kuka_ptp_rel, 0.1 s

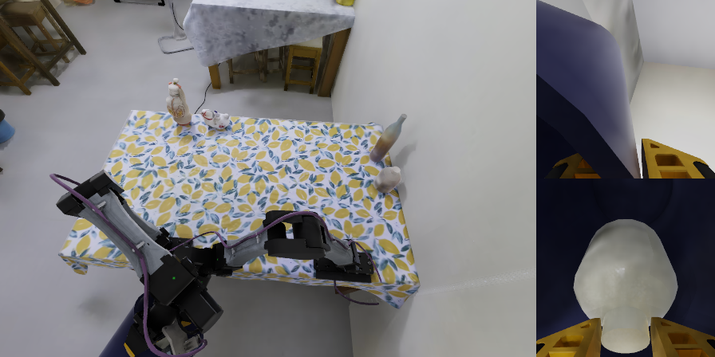R joints 98 126 74 18 -56 25, -205 175 78, -88 34 -33, 46 44 -78, 28. L joints -128 80 57 -62 68 -6, -265 218 201, -75 54 -38, -32 20 93, 11. Camera -191 -48 842, 51 2 -86, 7 -100 2

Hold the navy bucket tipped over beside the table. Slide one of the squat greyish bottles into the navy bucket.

R: PTP_REL {A1 0.11, A2 0.22, A3 0.20, A4 -0.28, A5 0.14, A6 -0.12}
R: GRIP(42.2)
L: PTP_REL {A1 0.20, A2 0.59, A3 -0.18, A4 -0.37, A5 1.31, A6 0.78}
L: GRIP(0.0)
